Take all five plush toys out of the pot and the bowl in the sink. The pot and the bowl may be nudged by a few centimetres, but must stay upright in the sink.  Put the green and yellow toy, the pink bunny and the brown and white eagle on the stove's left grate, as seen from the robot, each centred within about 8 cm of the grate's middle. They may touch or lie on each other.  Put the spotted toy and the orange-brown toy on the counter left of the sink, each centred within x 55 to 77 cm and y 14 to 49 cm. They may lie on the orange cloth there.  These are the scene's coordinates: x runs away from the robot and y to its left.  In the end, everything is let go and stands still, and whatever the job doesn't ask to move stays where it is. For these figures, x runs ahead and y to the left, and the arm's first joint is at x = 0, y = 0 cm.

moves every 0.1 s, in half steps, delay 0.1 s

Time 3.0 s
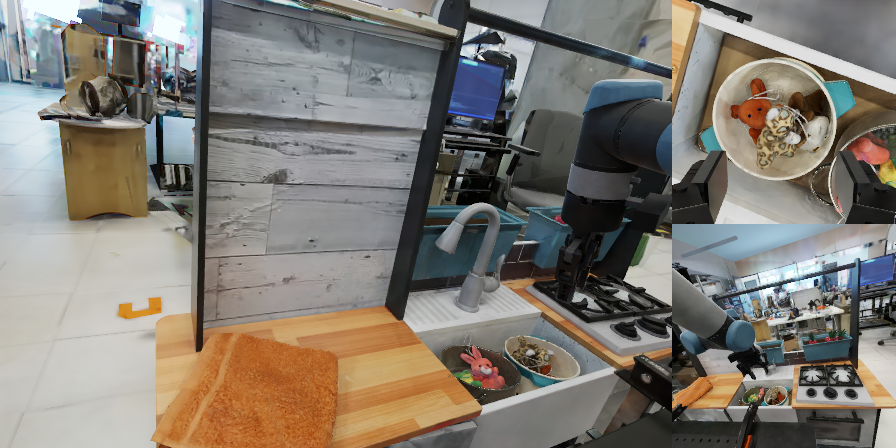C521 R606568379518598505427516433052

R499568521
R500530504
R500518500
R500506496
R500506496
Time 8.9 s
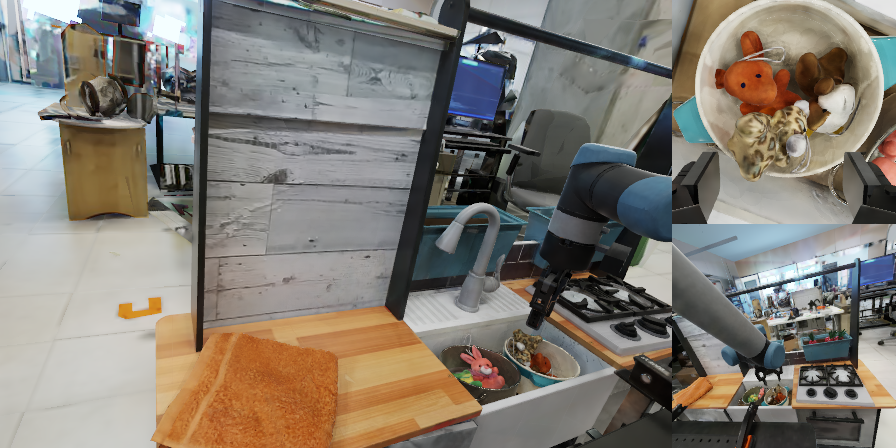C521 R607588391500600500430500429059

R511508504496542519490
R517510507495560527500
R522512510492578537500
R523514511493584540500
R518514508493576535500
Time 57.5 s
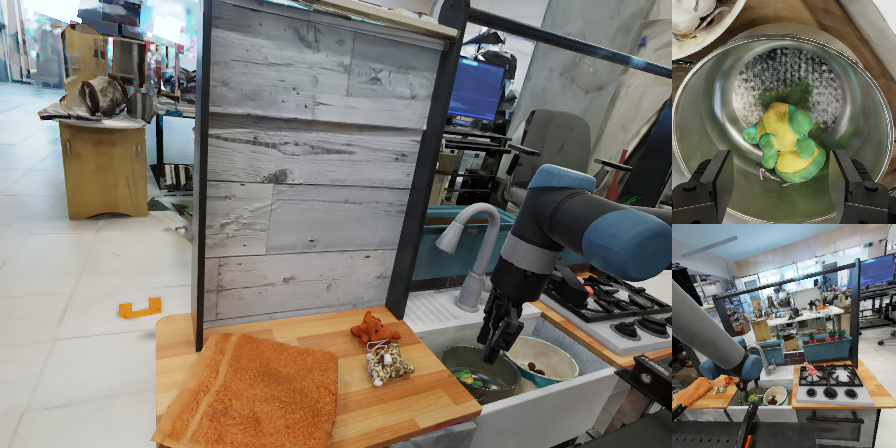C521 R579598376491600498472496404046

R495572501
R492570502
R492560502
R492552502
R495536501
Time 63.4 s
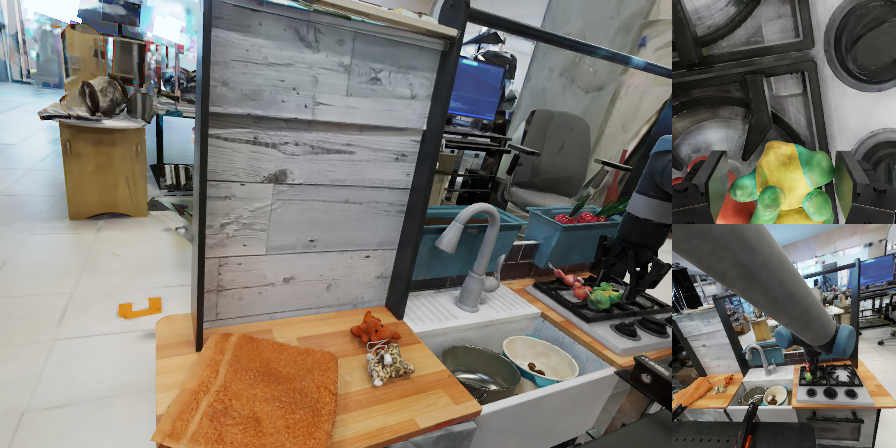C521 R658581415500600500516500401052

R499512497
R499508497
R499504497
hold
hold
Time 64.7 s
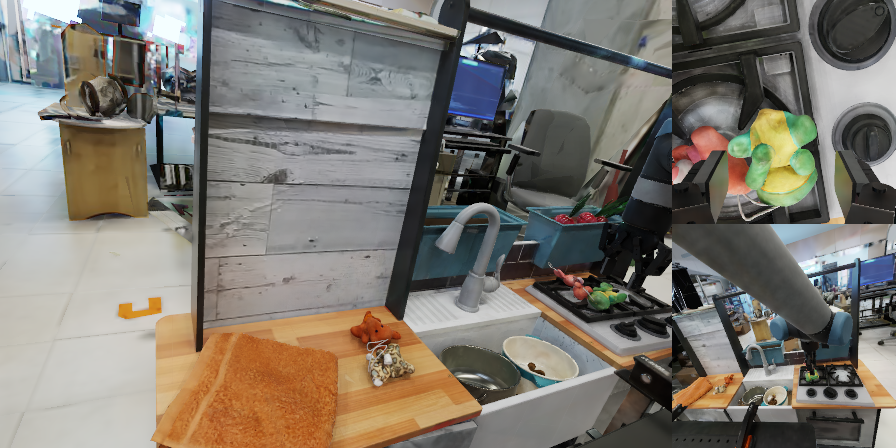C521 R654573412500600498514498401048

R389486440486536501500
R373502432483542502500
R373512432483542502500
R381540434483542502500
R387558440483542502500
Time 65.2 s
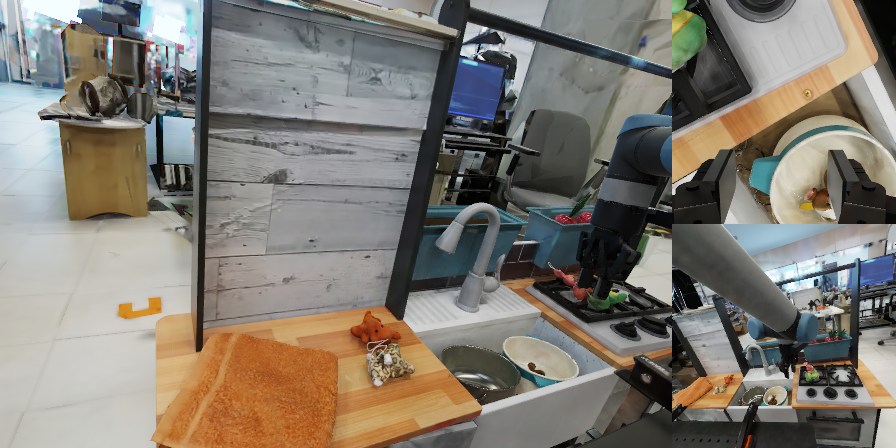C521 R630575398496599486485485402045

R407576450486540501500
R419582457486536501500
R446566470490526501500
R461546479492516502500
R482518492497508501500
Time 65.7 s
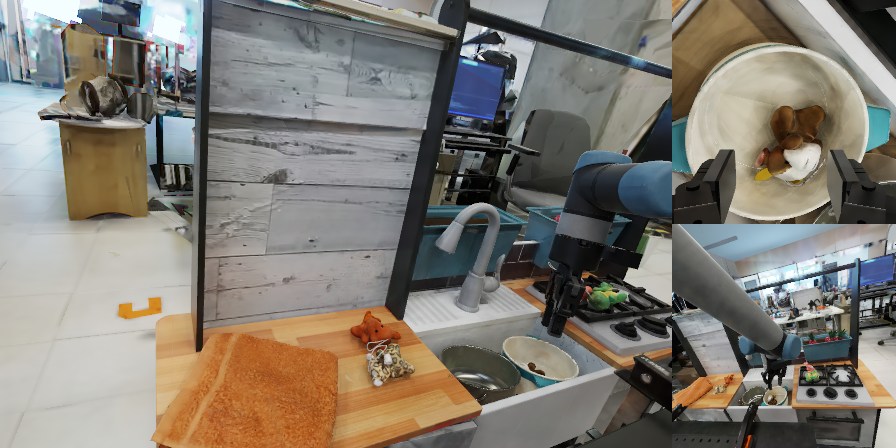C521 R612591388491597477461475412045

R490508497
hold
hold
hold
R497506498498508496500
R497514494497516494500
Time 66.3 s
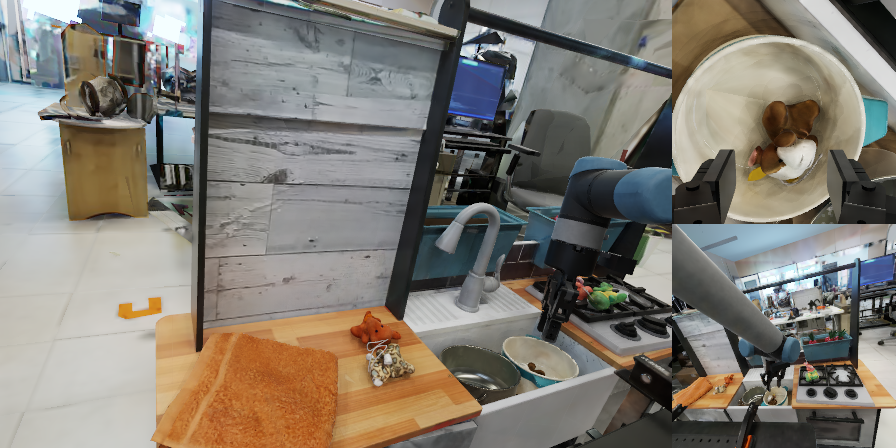C521 R610592387490597476458474413045

R495526488494528487500
R495534488491534483500
R495538488494526487500
R495536488497514494500
R496544486
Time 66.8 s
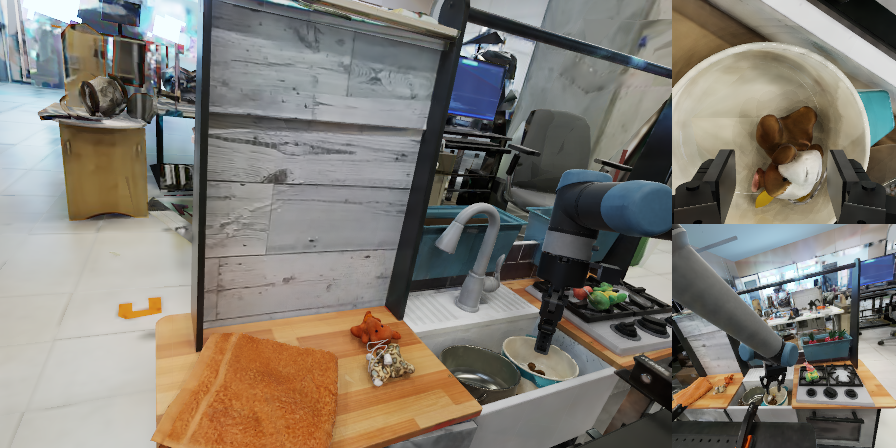C521 R609599385494596473440475424045

R496554484
R497558482
R496554484
R496542486
R497534489
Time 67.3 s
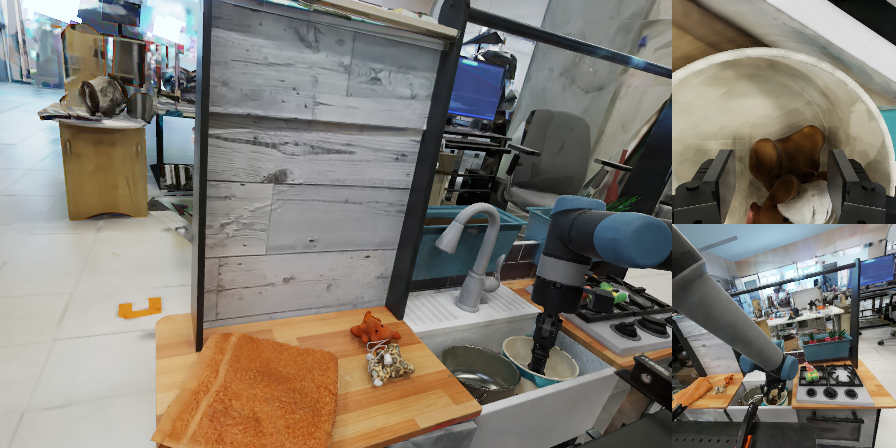C521 R609610382494596473440475424045

R500522496
R503518499
R502510501
R501504503
R501500503500500500470
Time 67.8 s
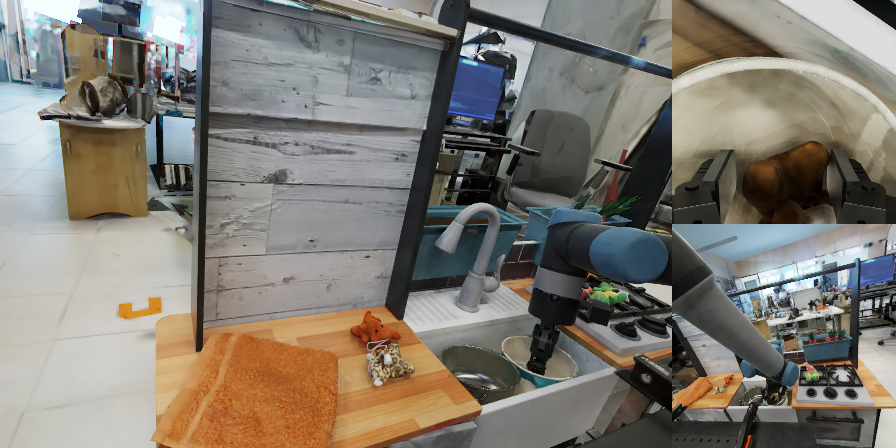C521 R609614381494596473439475424045

R502500501500500500470
R501500498500500500471
R500500500500500500485
R500500500500500500487
R500500500500500500487
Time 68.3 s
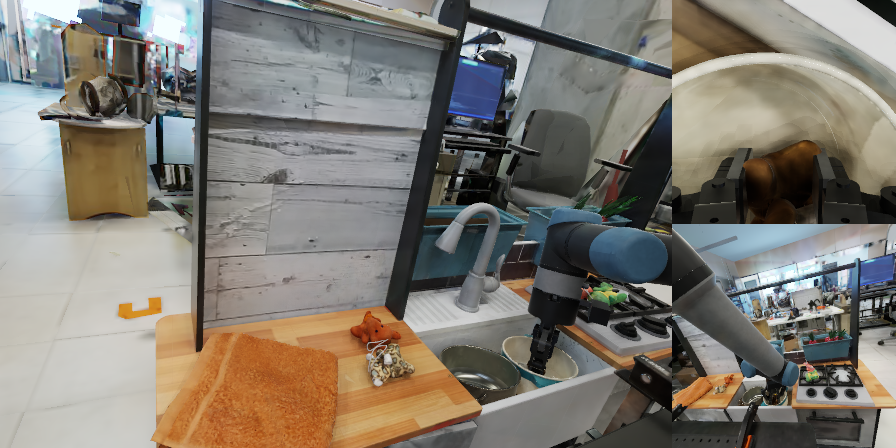C521 R609614381494596473439475424028

R501498498500500500487
R502494501
R502490501
R502488501
R502488504
R502490504
R501490505
R501490505
R501490505
R500490507
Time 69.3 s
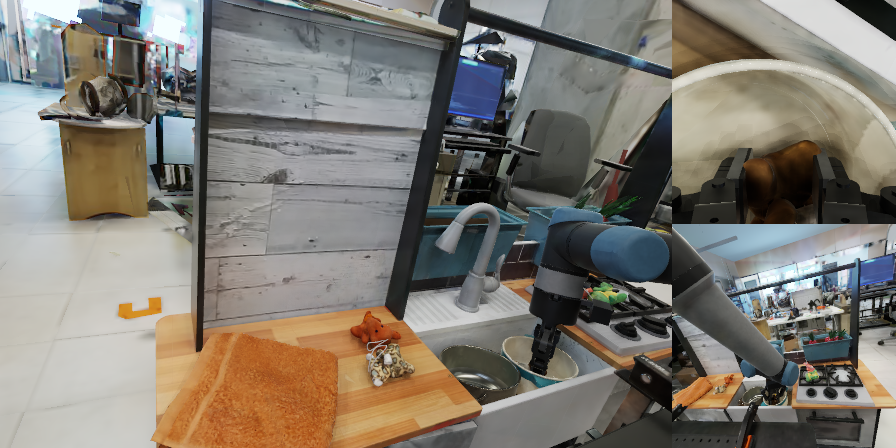C521 R609613380494596473439475425028

R501494505
R501496503
hold
hold
hold
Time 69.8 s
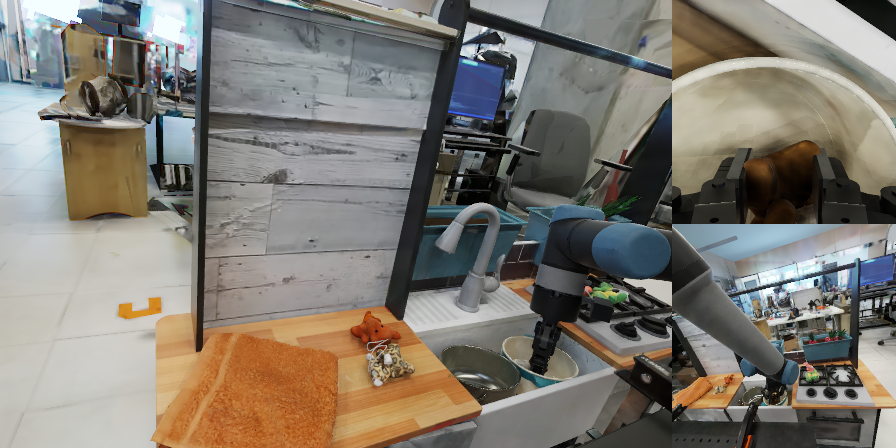C521 R609612381494596473439475424028

hold
R502486501
R503470502
R505440503503500499490
R506424501505500499490
R510398503514500496490
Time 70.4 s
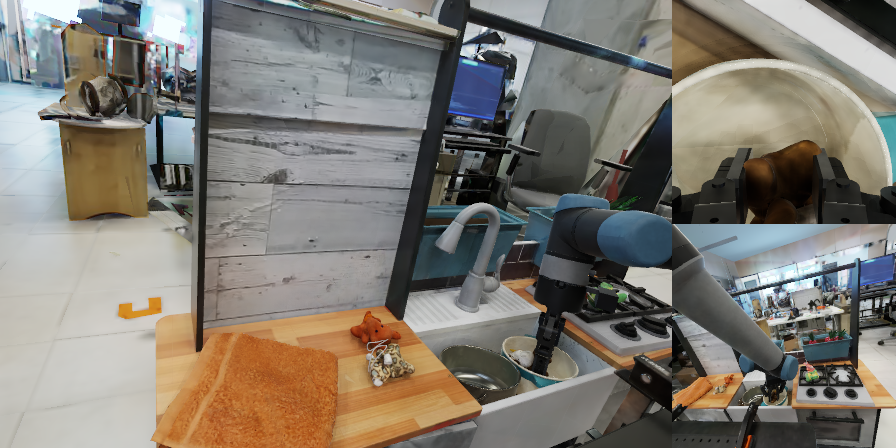C521 R609606382494596474439476424028

R510386506519500495490
R526388527517508494490
R540404547512516495490
R565416575509528496490
R576416589509534496490
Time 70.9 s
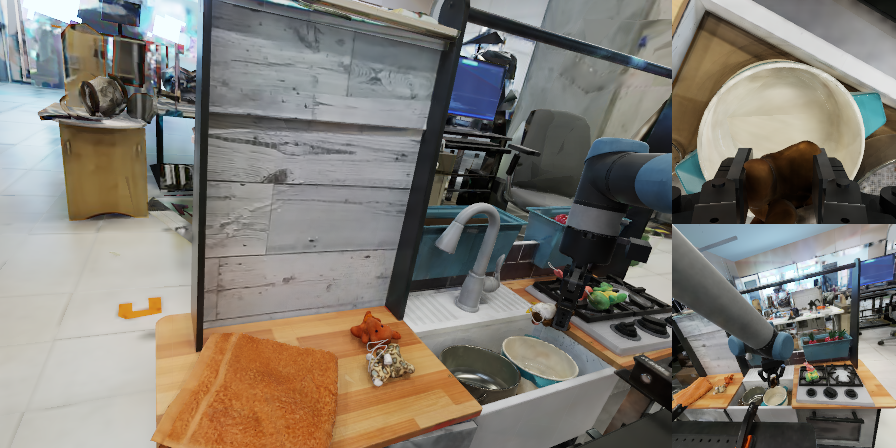C521 R615583387497599485435487426028

R594428600510538494490
R601442601510538494490
R613468599510536494490
R617486597508536495490
R618504591508536495490
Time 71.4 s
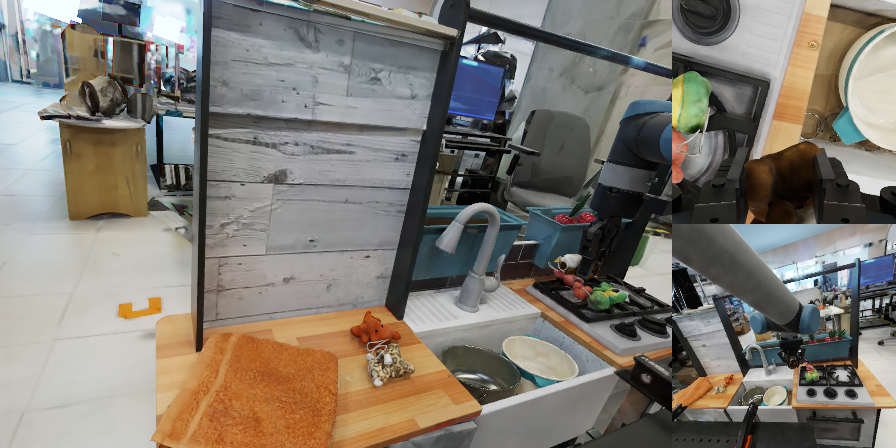C521 R636568410498600495416495445028

R614508586508534495490
R589524566505526496490
R565534547503520499490
R532564521500512500490
R517582507499506502490
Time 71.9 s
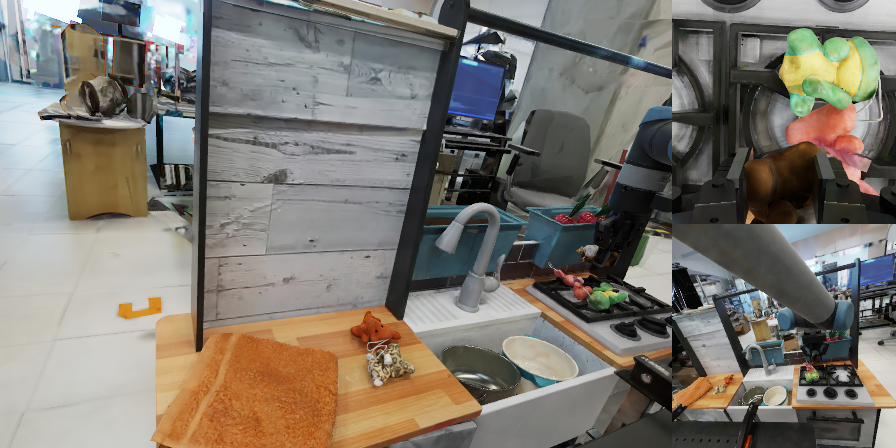C521 R657570426500600501407501463027

R504580498
R500560496
R500534496498502499520
R499524497498502499520
R499514497498502499520
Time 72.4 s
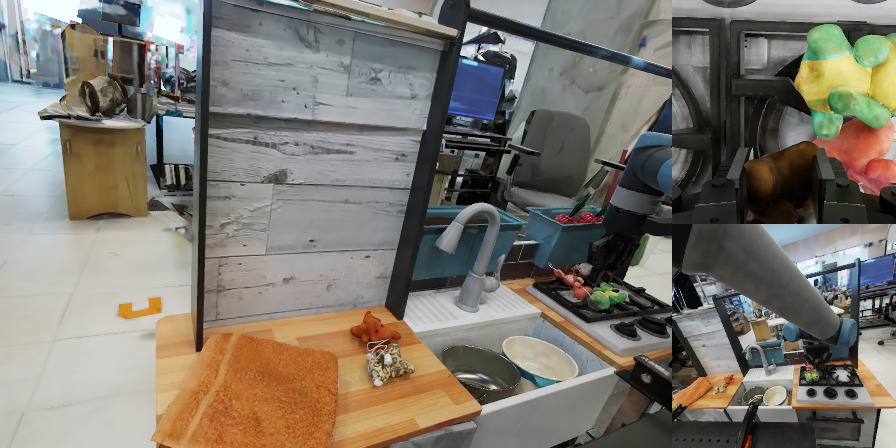C521 R658581427500600501406501465031

R498514496499500502512
R498512496
R498512496
R499508497
R499506497
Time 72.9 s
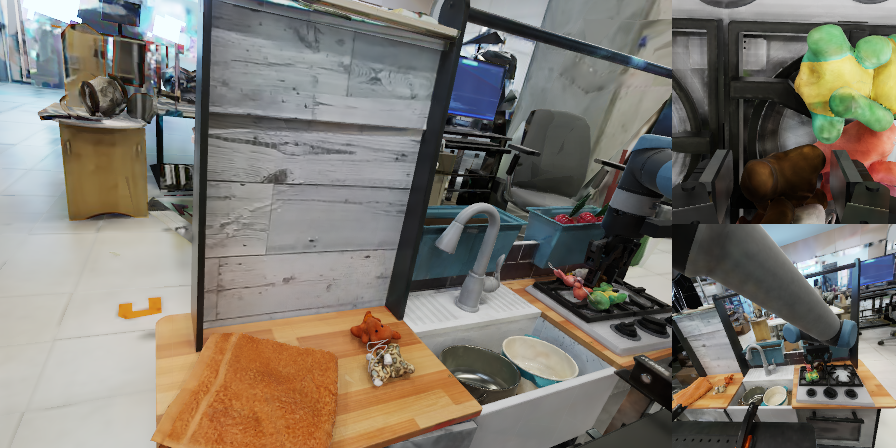C521 R658582427500600500406500465047

R498504499
hold
hold
hold
hold
R500486500500500500538
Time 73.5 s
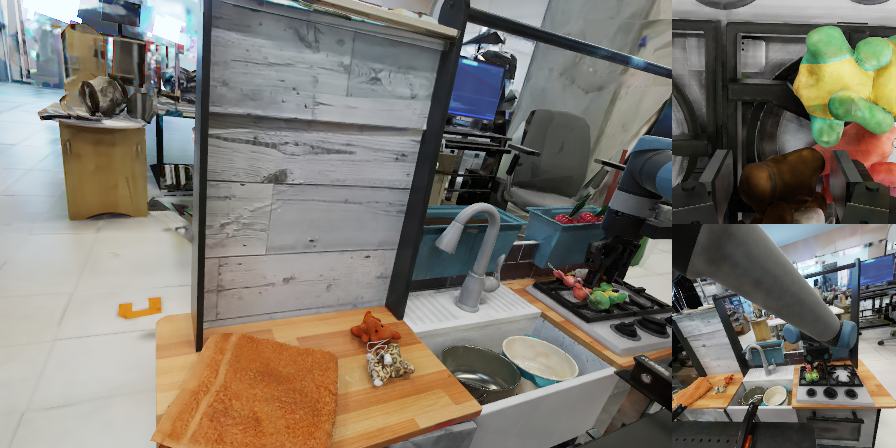C521 R658583426500600500406500465047

R500470500500500500538
R500430500500500500537
R500400500500500500525
R497384482501500498512
R493388465
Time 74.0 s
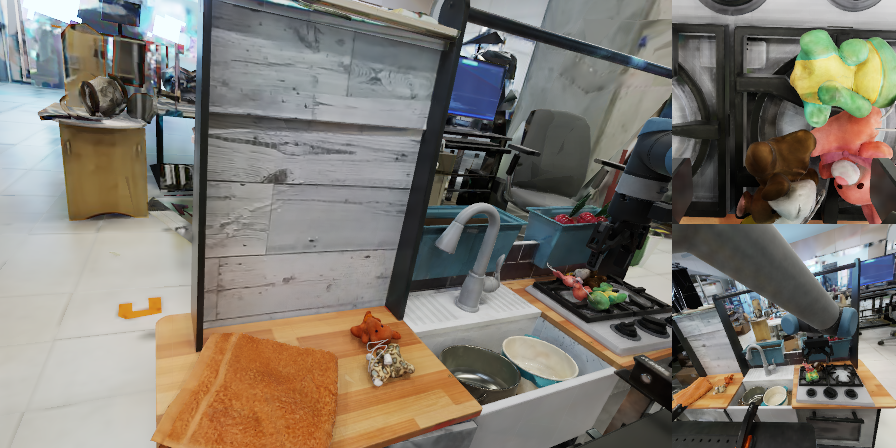C521 R658572426500600499406500465084

R493416461
R495438469
R497470485
R500480493
R503488502
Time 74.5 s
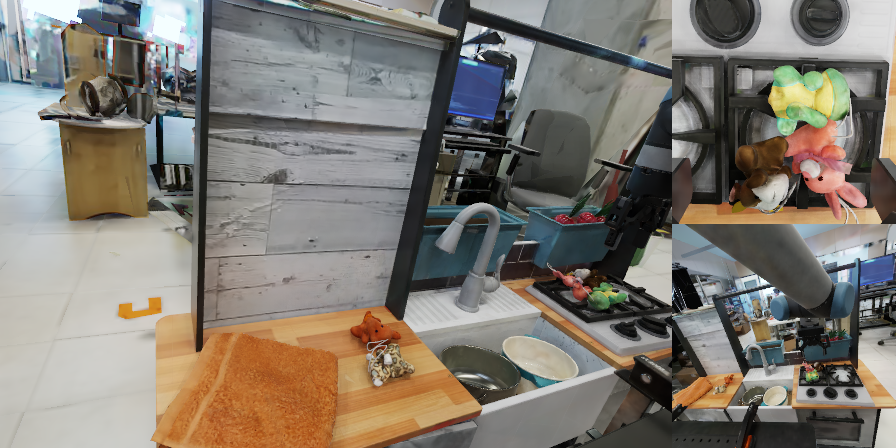C521 R657559419500600499406500465085

R502488501
R502488504
R502488504
R502492501
R502494501
R502496501
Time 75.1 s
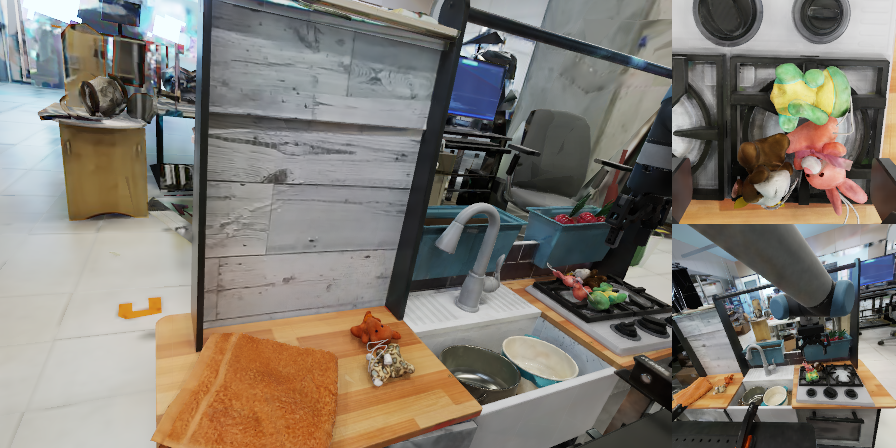C521 R657558419501600500406500465085

hold
hold
hold
hold
hold
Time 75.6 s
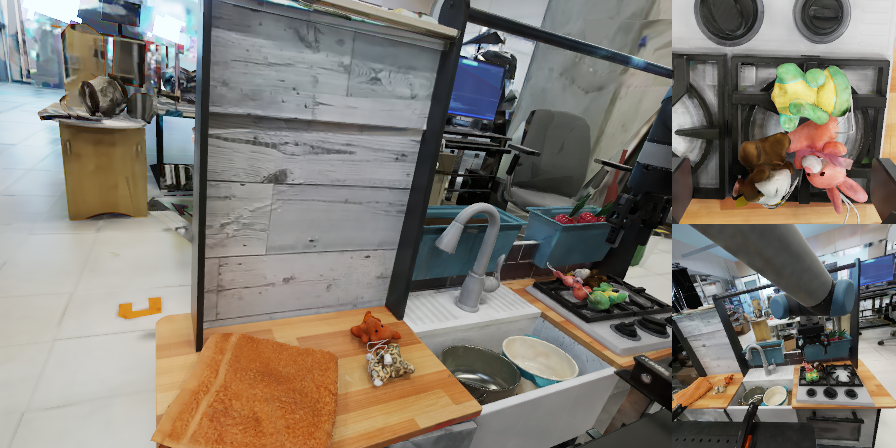C521 R657558419501600500406501465085

hold
hold
hold
hold
hold
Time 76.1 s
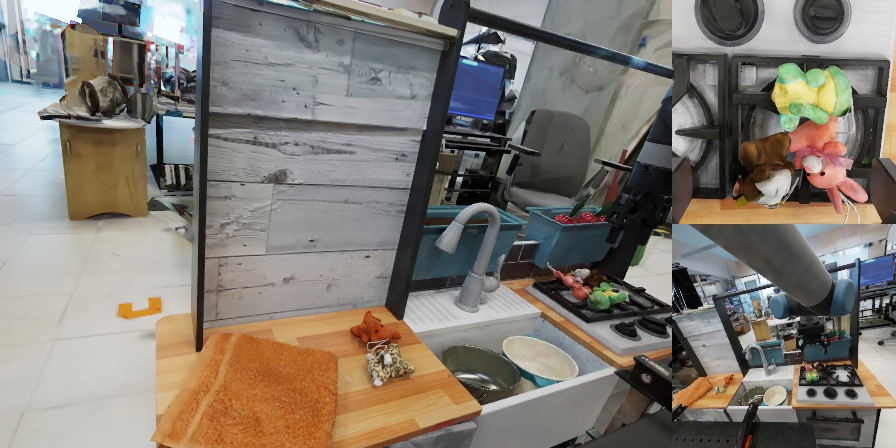C521 R657558419501600500406501465085

hold
hold
hold
hold
hold
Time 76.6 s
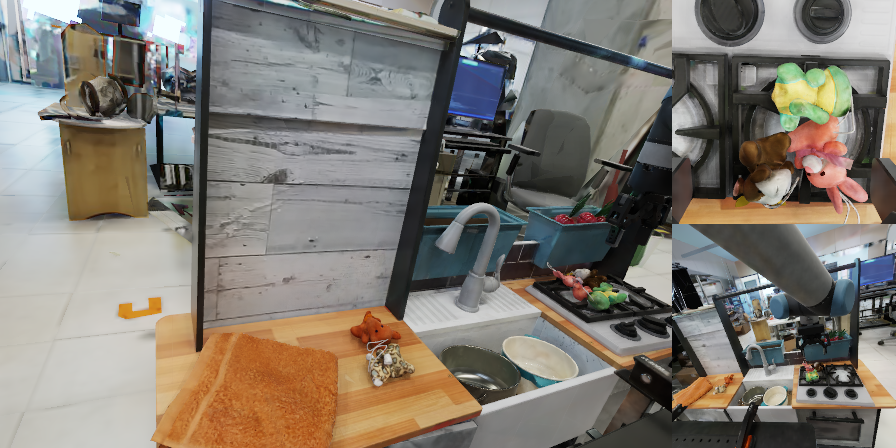C521 R657558419501600500406501465085

done
